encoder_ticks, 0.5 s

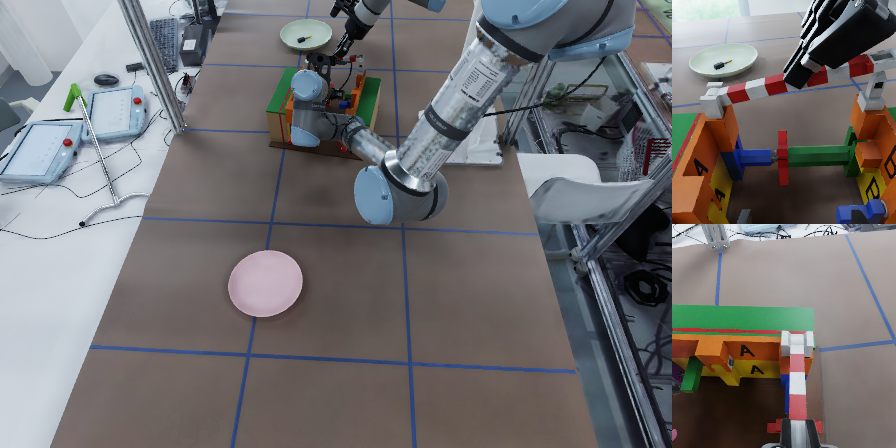R joints 22 -59 121 -106 72 83, 434 -148 215, 53 -8 -84, -17 -99 -1, 14. L joints -38 -133 -71 -163 -133 4, 460 -21 165, -11 -75 -65, -99 16 -3, 76. Camera 377 1112 1026, 3 -58 -82, -100 -4 0
2299,1377,3429,841,2869,2988,14,1614,529,1238,195,535,2091,76

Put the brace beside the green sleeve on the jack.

2274,1355,3430,870,2812,3007,0,1614,529,1238,195,535,2091,76
